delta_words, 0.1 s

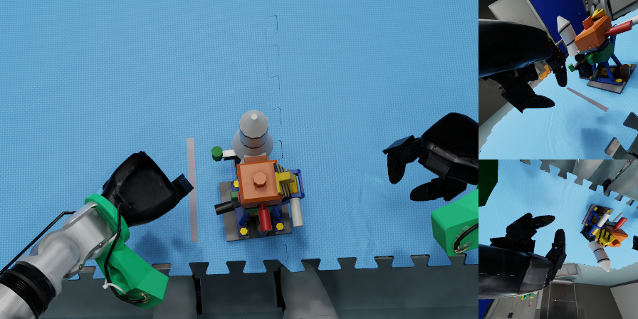R 220 851 224, -33 93 -18, -78 -16 61, 22, tips -2 68 133, -3 97 131, -43 38 56. L -124 922 216, -14 95 30, -91 0 -42, 34, tips 10 -65 134, 8 -104 135, -37 -38 67. Camera 1040, 0 96 29, 100 0 0

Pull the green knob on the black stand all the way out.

R right 0 open 7t500500500i500499500m500500500 L right 1 up 9 away 18 tipnear 5 ccw 9 tipright 6 open 6t500499500i500501500m500500500
